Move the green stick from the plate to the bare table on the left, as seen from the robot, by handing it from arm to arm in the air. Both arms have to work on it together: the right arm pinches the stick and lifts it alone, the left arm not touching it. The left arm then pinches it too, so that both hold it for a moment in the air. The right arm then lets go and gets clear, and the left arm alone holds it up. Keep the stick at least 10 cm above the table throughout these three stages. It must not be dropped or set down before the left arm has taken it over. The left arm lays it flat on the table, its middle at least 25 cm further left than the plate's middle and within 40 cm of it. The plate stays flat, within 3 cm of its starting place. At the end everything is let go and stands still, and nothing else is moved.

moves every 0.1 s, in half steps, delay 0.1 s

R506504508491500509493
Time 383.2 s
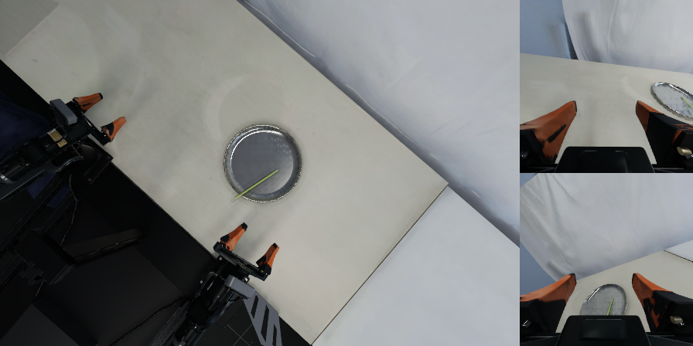C586 R503701223561499579572542445100 L396723311569534563571485431100

R510510515481500519493
R517520532463500533488
R521530545451500544491
R520544555442498548488
R516552561440498549492
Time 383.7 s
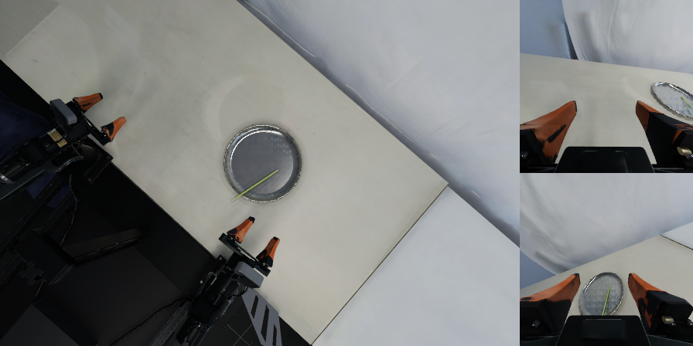C586 R507705230557532576563542435083 L396723311569534563571485431100

R508564563437496548488
R500572565436494547491
R491584565433492544488
R484592565432490542492
R475600560432490542488
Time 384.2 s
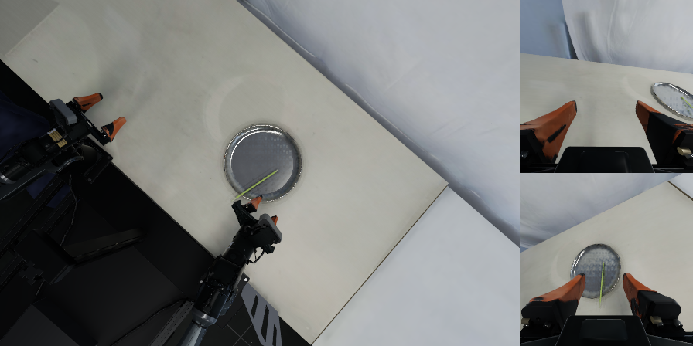C586 R507720243536577552553528420064 L396723311569534563571485431100

R466606556432488542491
R455616548432488542488
R450618542431486541492
R451606528442488535488
R455588517450490529491
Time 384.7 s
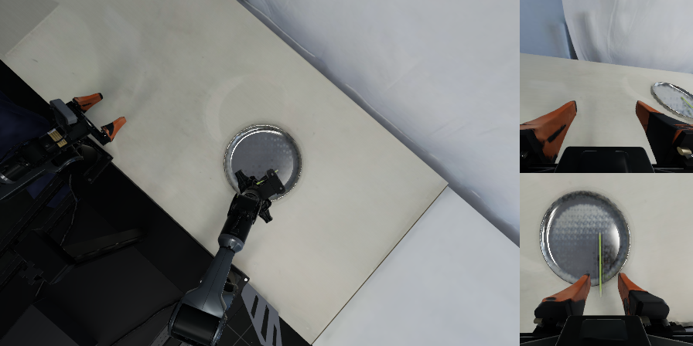C586 R499743254507599510554505416046 L396723311569534563571485431100

R470552507469494518495
R483524502484496508500
R492508497493496504500
R496502497
R498502496
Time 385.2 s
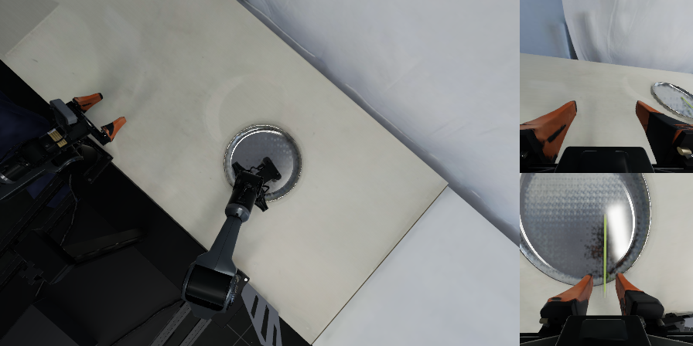C586 R495749255501600499556499417041 L396723311569534563571485431100

R498502496
R498502496
hold
hold
hold
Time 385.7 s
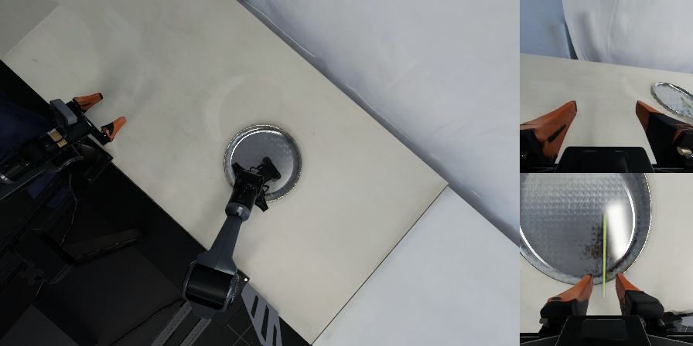C586 R495750255500600498557498418041 L396723311569534563571485431100

hold
R504518503500500500487
R508536507500500500487
R510556506502500499493
R510568506
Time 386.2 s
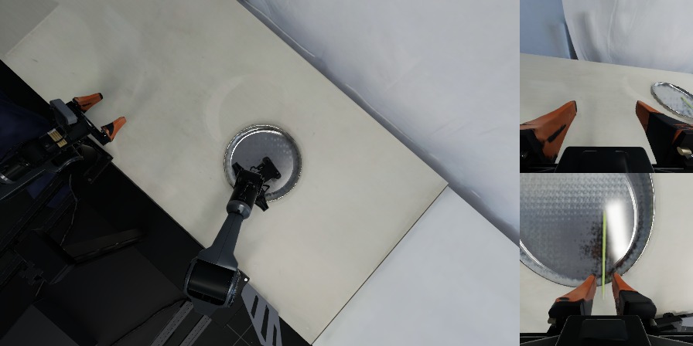C586 R496754255500600496558497419029 L396723311569534563571485431100

R507564501
R505556497
R504534498
R503518496
R503508496500502500490
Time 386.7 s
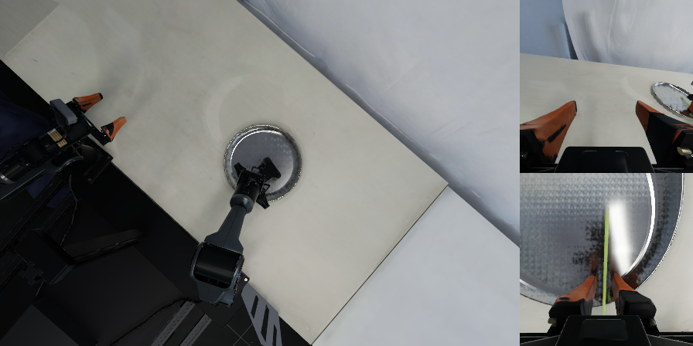C586 R496762256500600497558498419029 L396723311569534563571485431100

R503508496500502500491
R503506494500502500476
R503502494500502500480
R503502492498502501492
R503502492
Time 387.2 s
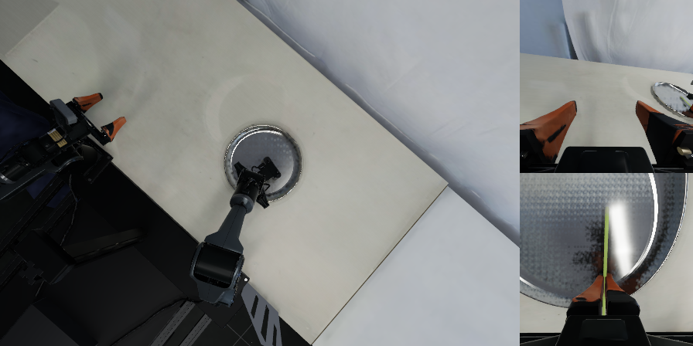C586 R496763257500600498558499418003 L396723311569534563571485431100

R503502492
R503502492
R503502492
R503502492
R503502492
R501502493
R501502493
R500482496 L513480500487502505492
R498464496 L527460500475504508492
R487420509520496508498 L568434496454510515487
R476378528541490514498 L601420495439514518491
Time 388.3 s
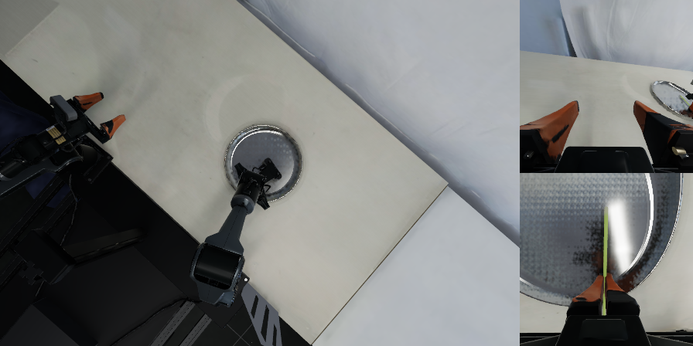C586 R496759255499600498558499418003 L400718312568544558570483431088

R461364550561486522498 L631428488433520519487
R446370560568484527498 L646442482435526518491
R434386568572482530498 L652462475439530516488
R428394574574482529498 L656472470441532513492
R423400585576484528498 L659484462444534509488
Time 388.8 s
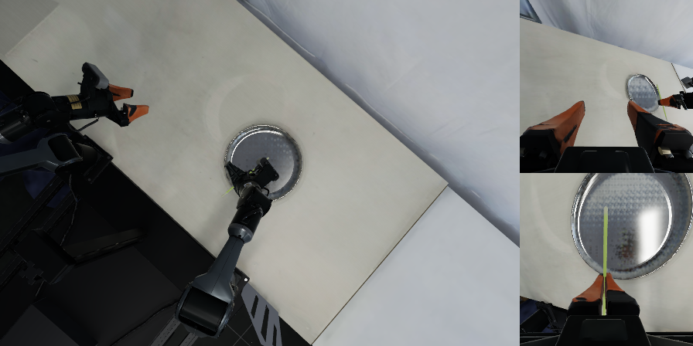C586 R486737265477590537560543433003 L429705310567571522563461433069

R419400592576486526498 L659490460447536507491
R427412585563490521498 L659504455448538504487
R436424576550492514498 L657504452450538499491
R458446549532494506498 L657514447449540497488
R476466528519496501498 L655518442450540495492
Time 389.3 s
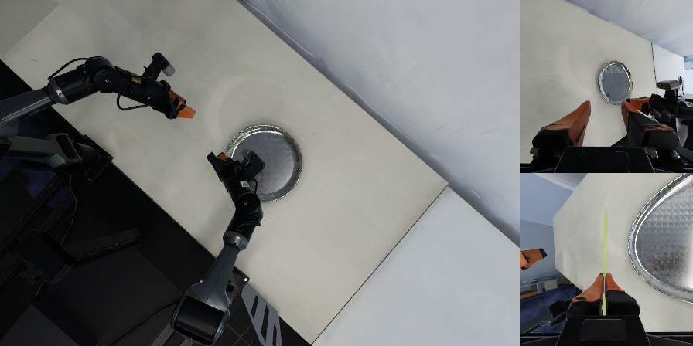C586 R473724279463566566554573458003 L461707304564574480550440438048

R489480513509498500498 L628520447455536492488
R493484508506498499498 L603518451461530491491
R492486506 L560508464476520492495
R492486506 L530498475488512495500
R494488505 L509492482494508497500
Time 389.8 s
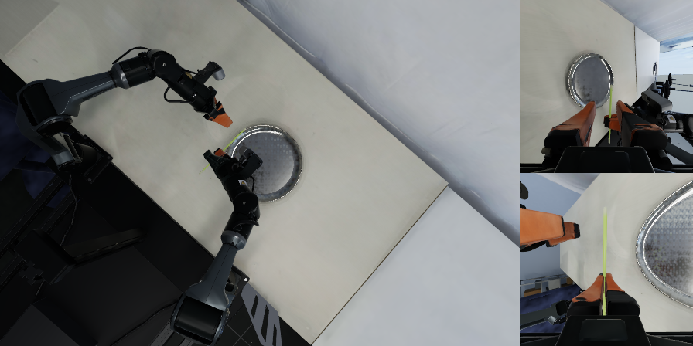C586 R473723280463564567554574460003 L481713298561565455539426445036

R496488505 L504492487496506497500
R497490504 L502494487
R499490503 L503494489
R502492504 L503496492
R502494504 L503498494
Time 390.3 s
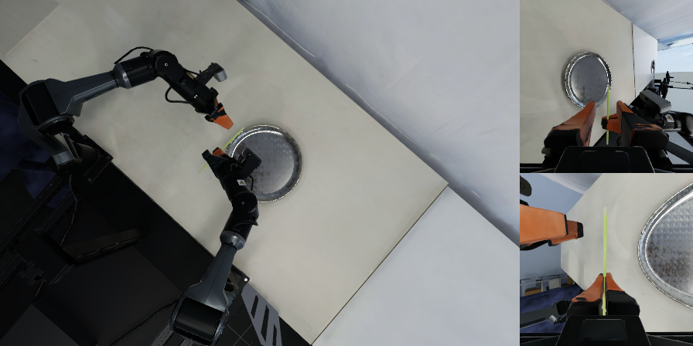C586 R472722280462564567555574461003 L481712297561564453537425446036

R502496504 L500500496
hold
hold
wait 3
L518516486
L535532473500498500500
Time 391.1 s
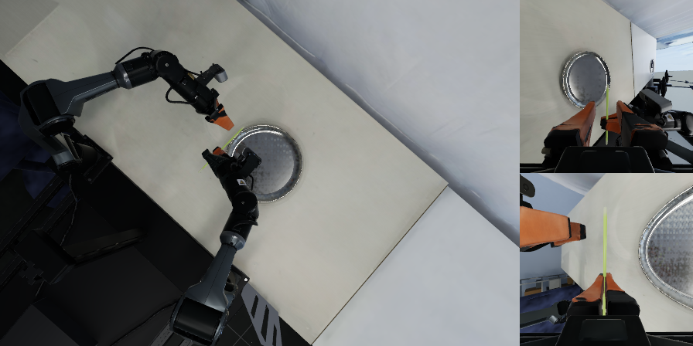C586 R472722281463563568555574461003 L481712296560564452536424446036

L544540468500498500488
L546540471501496497488
L532524488501496497494
L520510499
L510500506
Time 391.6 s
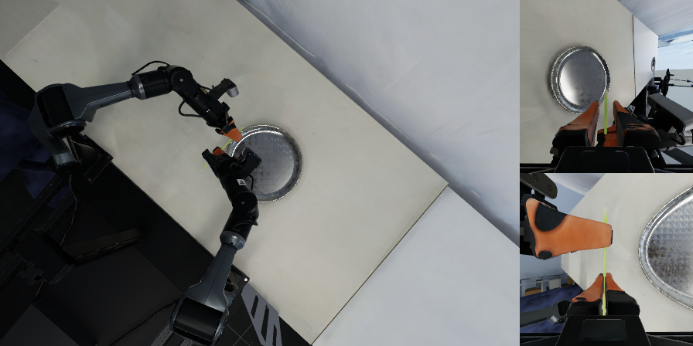C586 R472722281463563568555574461003 L487719289559564451537424446024

L507498510
L506496508
L506496508
L506498508
L505498504
hold
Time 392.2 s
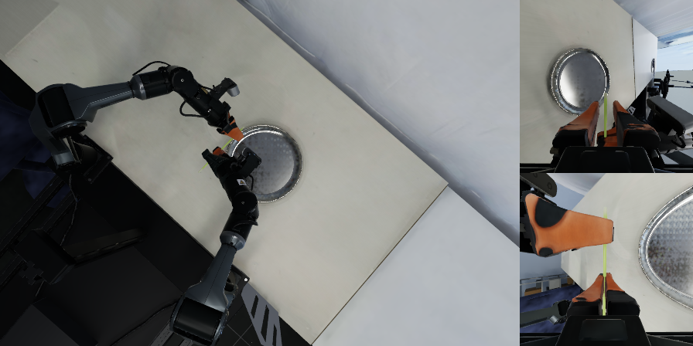C586 R472722281463563568555574461003 L488718290561563452536424446024

hold
hold
hold
L500502500500500500475
L500502500500500500475
L500500500500500500489
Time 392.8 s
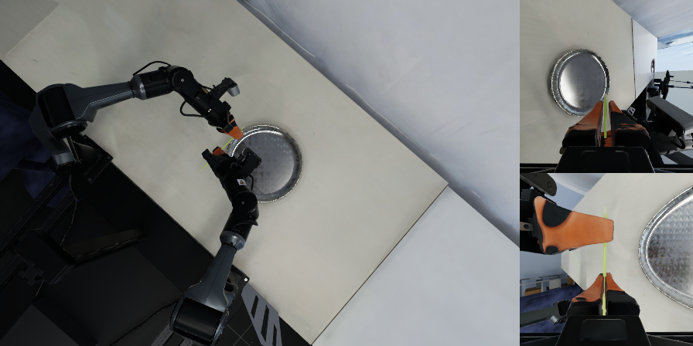C586 R472721281463563568555574461003 L488719290561564452536424445004

hold
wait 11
R499500498500500500540
R501500497500500500540
R509492482500500500532
R516484467500500500513
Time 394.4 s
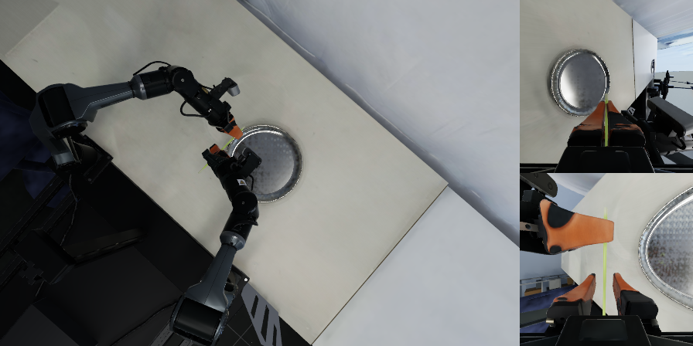C586 R472721281462563568555574461042 L488718290561563452537424447004

R536466431500508500500
R554452400498518501500
R562448384498522501500 L481500519505500506497
R561448383496524502500 L464498535510500511497
R544464407496518502500 L430502566517498525497
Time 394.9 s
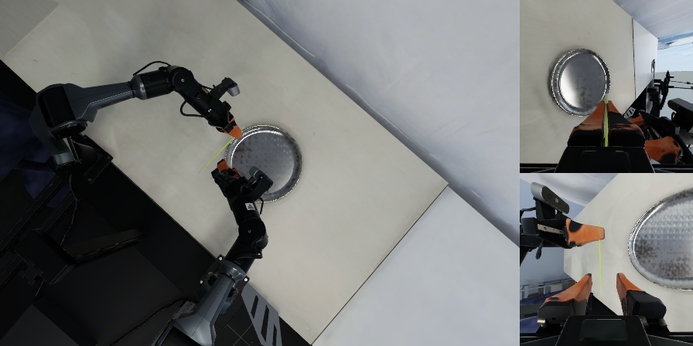C586 R483710264470562573551575457045 L487719291560565453538426445004

R529478431496514502500 L404502593525496534497
R514492461496508502500 L387512608533492541497
R505500479 L383522613539490545497
R502504490 L386544607543490548497
R501504493 L389562603544490549497
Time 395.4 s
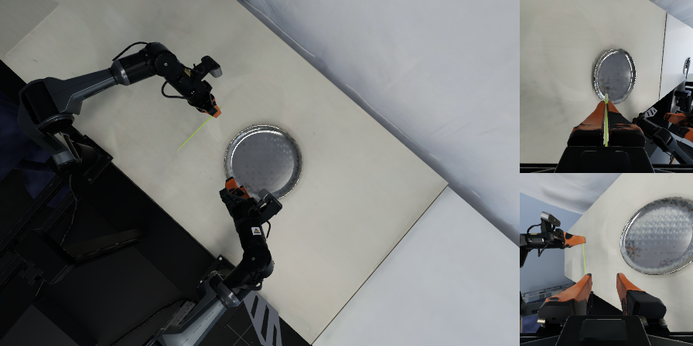C586 R486707256473563573548575454045 L468721310542586471556450433004

R502504495 L399588591539492554497
R500504496 L406604583535494558497
R501504497 L422624568531494559497
L433642553525494557497
L451638535517496541497
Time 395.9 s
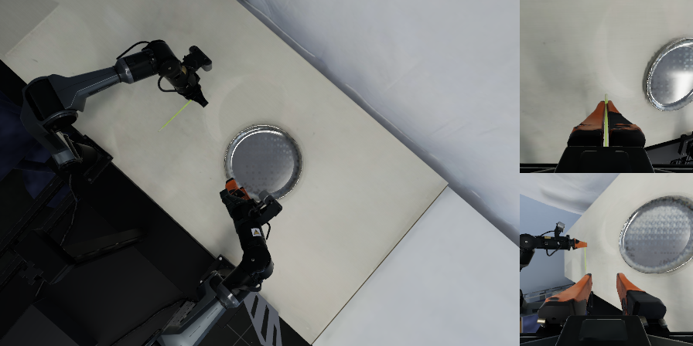C586 R486707255474563573548574453045 L452741325509599494569490428004

L469624523510498524497
L483598515507498510497
L489578510505500504497
L492560506
L492552506
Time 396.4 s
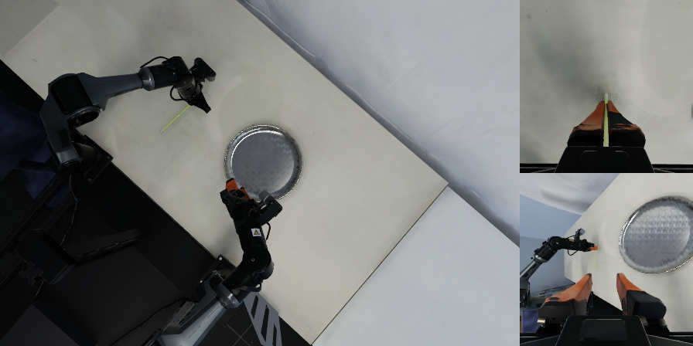C586 R486707255474563573547574453045 L449760327500600497571498429004

L491536505
L491522505
L490512503
L490510503
L490510503
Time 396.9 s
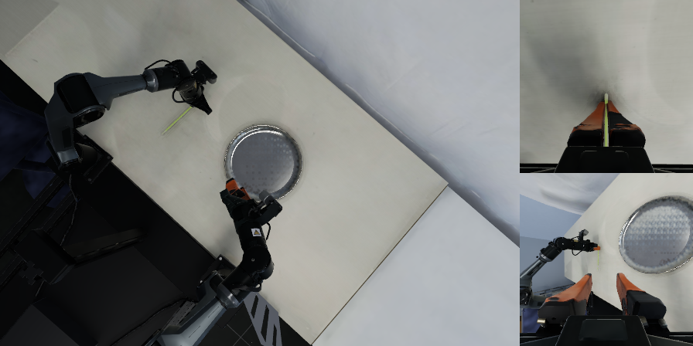C586 R486707255474563573547574453045 L449763327500600498570498429004

L490510503
L490508503
L494506501
L494506501
L494504501
L494504501
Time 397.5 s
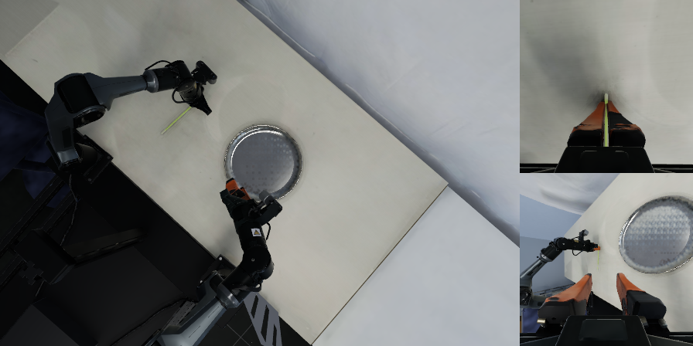C586 R486707255474563573547574453045 L449763327500600498570499428004

L494506501
L494508501500498500533
L496508500500498500533
L495502498499498503523
L500500500500500500500
hold
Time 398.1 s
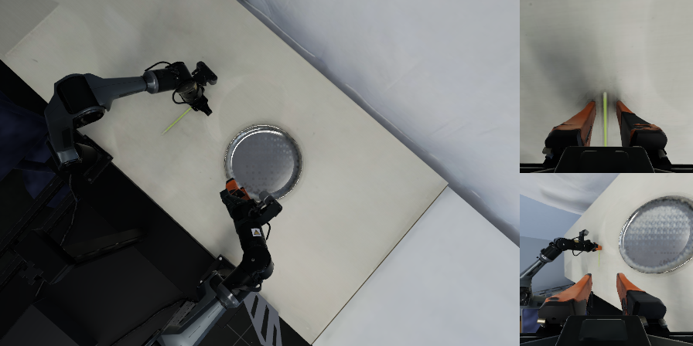C586 R486707255474563573548574453045 L449763327501600499569499428035

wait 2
L500488500
L500476500
L497448499
L501420502
L506392503
L509380504
L506410503
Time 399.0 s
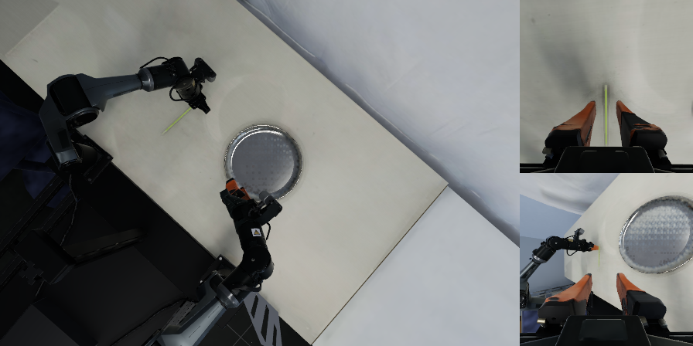C586 R486707255474563573548574453045 L449752327499600499569500428035

L503444501
L501470502
L504476503
L504478503
L504478503
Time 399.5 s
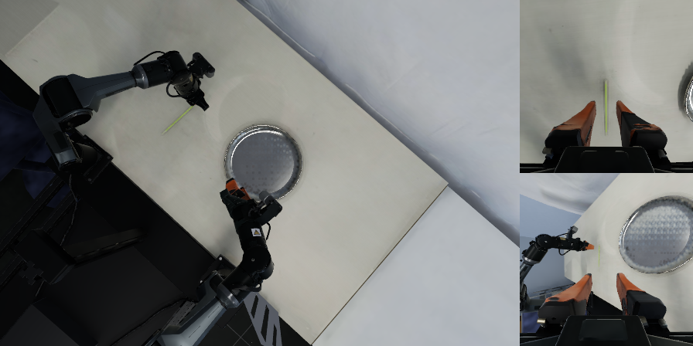C586 R486707255474563573548574453045 L449748327499600499569500428035

L504480503
L504486503
L501492502
L501498502
hold
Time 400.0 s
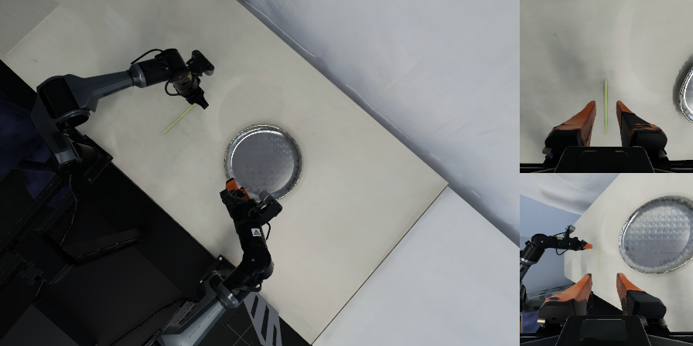C586 R486707255474563573548574453045 L449745327501600500569499428035

hold
hold
hold
hold
hold
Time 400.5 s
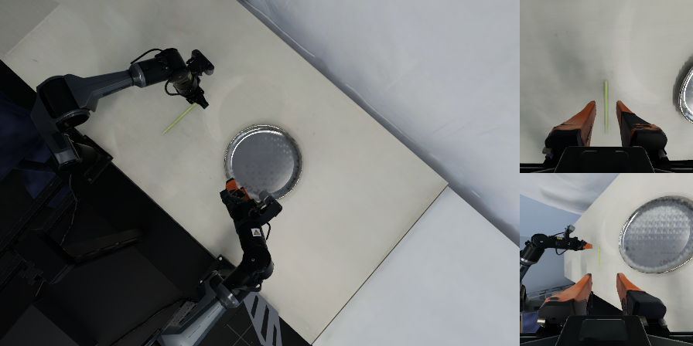C586 R486707255474563573548574453045 L450745327501600500569499428035

hold
hold
hold
hold
hold
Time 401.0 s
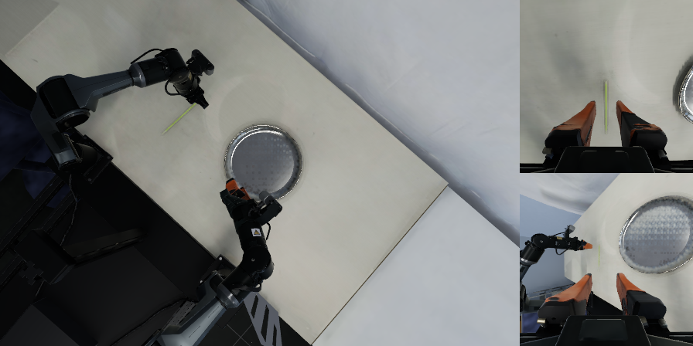C586 R486707255474563573548574453045 L450745327501600500569499428035

hold
hold
hold
hold
hold
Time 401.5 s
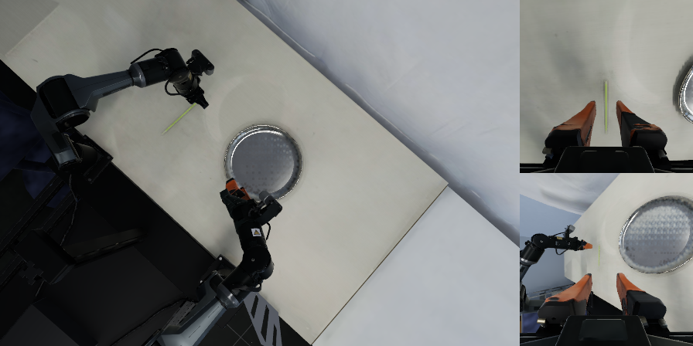C586 R486707255474563573548574453045 L450745327501600500569499428035

done
